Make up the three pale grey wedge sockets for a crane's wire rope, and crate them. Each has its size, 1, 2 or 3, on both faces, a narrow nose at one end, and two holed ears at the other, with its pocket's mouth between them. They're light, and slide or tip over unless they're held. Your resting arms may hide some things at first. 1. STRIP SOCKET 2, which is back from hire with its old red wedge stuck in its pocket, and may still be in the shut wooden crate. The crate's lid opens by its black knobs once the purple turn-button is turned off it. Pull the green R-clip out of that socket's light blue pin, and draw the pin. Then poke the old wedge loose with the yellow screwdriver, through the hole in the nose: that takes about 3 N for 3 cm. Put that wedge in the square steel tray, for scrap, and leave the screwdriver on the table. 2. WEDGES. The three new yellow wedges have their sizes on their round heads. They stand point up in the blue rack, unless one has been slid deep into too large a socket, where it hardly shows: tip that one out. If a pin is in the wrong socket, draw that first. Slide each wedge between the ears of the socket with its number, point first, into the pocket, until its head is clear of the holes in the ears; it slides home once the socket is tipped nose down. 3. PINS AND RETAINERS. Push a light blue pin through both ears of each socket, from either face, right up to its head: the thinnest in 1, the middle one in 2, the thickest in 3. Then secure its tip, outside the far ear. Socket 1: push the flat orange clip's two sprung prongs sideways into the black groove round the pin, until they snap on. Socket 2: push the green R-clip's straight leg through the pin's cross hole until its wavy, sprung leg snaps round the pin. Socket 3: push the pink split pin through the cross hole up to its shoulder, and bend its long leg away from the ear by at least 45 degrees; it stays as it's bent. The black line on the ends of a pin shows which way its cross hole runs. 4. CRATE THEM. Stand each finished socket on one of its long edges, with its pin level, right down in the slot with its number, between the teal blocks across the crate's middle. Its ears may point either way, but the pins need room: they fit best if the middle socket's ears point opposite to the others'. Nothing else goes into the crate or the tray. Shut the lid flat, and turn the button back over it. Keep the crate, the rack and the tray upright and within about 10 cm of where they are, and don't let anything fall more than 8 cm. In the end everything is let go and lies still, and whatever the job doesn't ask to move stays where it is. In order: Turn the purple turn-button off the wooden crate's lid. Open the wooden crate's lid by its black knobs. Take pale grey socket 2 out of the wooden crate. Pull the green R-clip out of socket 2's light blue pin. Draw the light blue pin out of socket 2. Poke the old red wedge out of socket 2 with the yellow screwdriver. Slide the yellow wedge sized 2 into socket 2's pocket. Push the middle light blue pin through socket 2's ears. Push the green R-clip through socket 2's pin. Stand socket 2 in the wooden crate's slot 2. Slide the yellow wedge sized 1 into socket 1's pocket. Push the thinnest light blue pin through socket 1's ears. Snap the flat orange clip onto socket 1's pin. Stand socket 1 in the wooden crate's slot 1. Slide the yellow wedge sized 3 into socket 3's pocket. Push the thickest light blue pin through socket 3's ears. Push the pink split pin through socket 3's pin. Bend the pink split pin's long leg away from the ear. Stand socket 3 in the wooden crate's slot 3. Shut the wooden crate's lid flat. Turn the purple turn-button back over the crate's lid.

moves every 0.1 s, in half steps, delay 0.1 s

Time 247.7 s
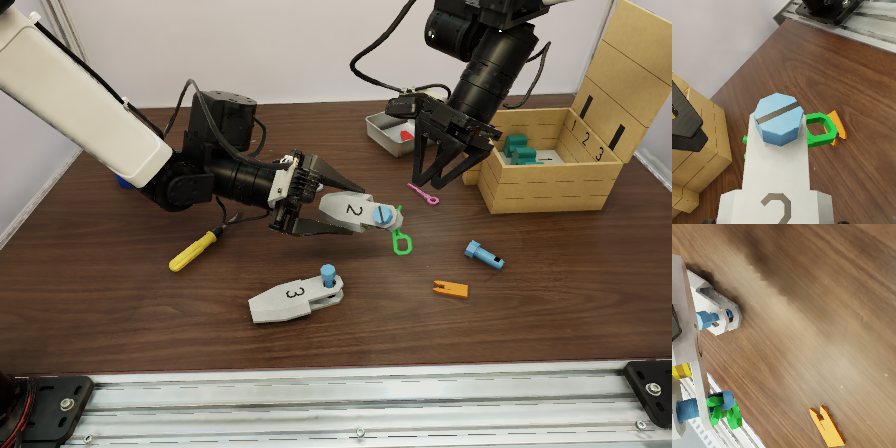C542 R522585363455585472565553555040 L502589357595526483470566432049

R500494484488498503500 L558510497526528481490
R501496490494500503500 L556512499524526483490
R500498496 L554514499522524483490
L542512497518522486490
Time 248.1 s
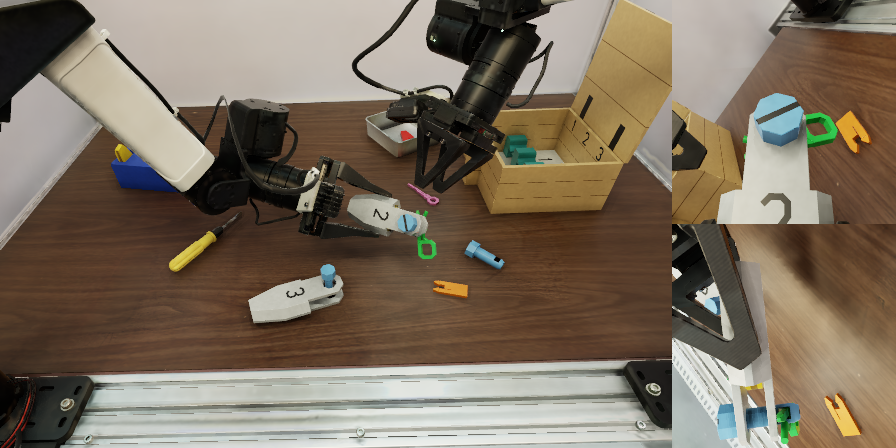C542 R523584360454582466563557553040 L511592359595523478468576443049

L533510492513520488490
L519504488509516491490
L512498486505512493490
L506494485503512494490
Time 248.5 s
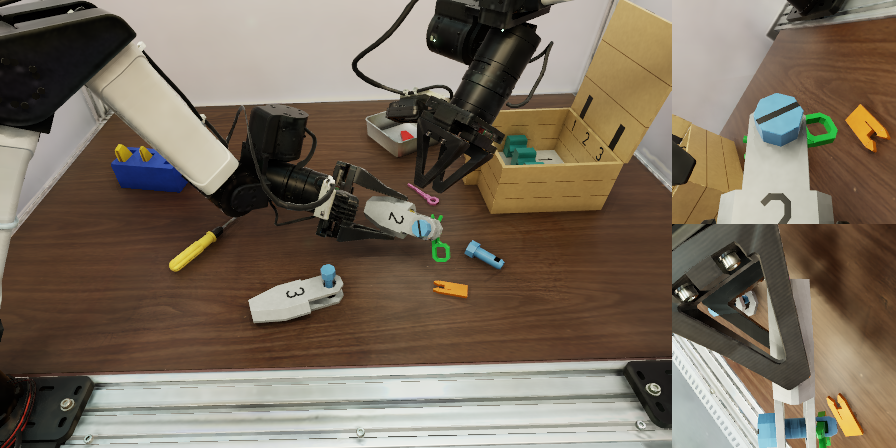C542 R522583360454582466563557552040 L515595360594521475469581450049

L506494485502510496490
L504494485500510496490
L504496485500510496490
L503498488498508498490
